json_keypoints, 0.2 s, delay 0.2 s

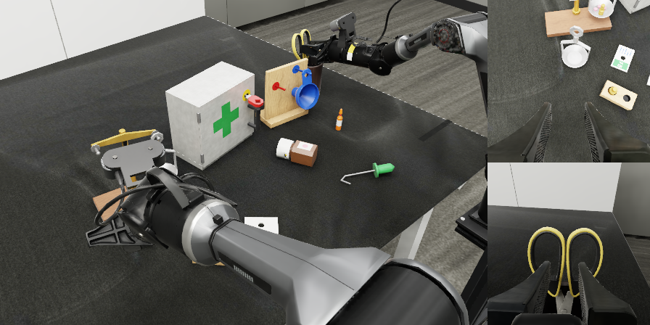R 615 -419 153, 98 14 -14, 14 -99 0, 28. L 287 294 200, 61 -18 -77, -29 -96 0, 31. Camera -143 470 685, 59 -50 -64, -65 -76 -1
{"right": {"points": [497.7, -435.3, 169.7, 611.9, -394.7, 152.8, 618.7, -442.6, 152.8]}, "left": {"points": [213.9, 315.8, 292.7, 279.5, 269.0, 200.1, 294.4, 318.3, 200.1]}}

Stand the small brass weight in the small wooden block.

{"right": {"points": [461.8, -440.7, 178.7, 576.1, -399.7, 162.4, 583.0, -448.4, 162.6]}, "left": {"points": [271.7, 297.2, 299.8, 332.6, 249.5, 204.5, 349.1, 298.7, 204.5]}}
